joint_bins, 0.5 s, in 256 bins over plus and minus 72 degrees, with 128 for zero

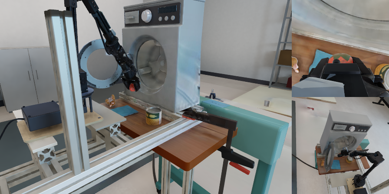R joints 18 4 48 -8 12 10, 279 85 118, 42 10 -90, 26 -97 1, 37. Camera -194 -570 344, 61 73 -32, 77 -64 0

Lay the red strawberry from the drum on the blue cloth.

139 154 124 138 124 116 0
